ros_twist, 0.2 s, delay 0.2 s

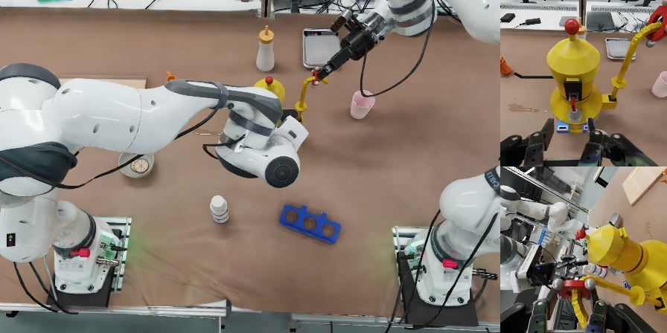R 413 -151 307, -62 74 -27, 48 9 -87, 46. L 280 -18 226, 71 5 -70, 7 -100 -1, 46. Camera -285 17 1158, 44 2 -90, 3 -100 -1

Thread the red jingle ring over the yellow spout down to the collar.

right_twist: {linear: {x: 0.000, y: 0.028, z: -0.003}, angular: {x: -0.68, y: -0.06, z: 0.01}}
right_gripper: {position: 0.034}
left_twist: {linear: {x: 0.000, y: 0.000, z: 0.000}, angular: {x: 0.00, y: 0.00, z: 0.00}}
left_gripper: {position: 0.046}
